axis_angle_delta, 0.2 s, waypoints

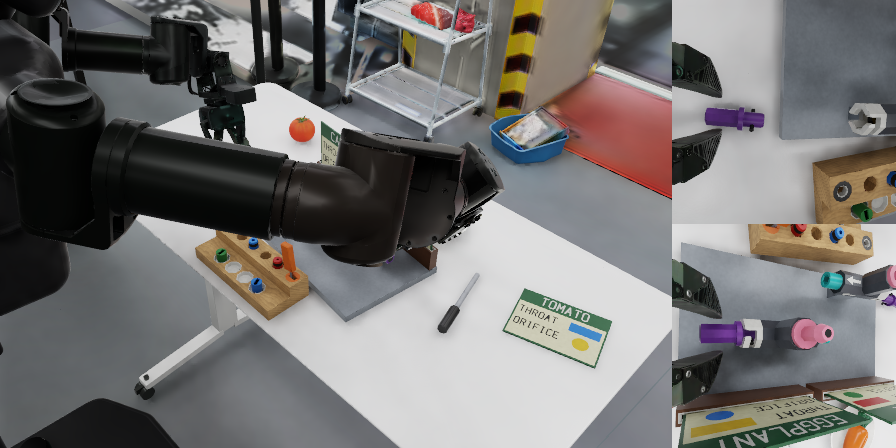R 503 -218 79, 6 53 -85, 99 -11 0, 36. L 474 205 32, -13 -35 -93, -99 12 10, 35. Camera -183 -805 890, 53 56 -64, 73 -69 1

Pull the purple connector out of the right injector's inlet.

right position: 0.0 0.1 -0.1; gripper: 3.7
left position: 0.2 0.5 1.3; rotation: 0.61 0.69 0.38 0.4; gripper: 3.7
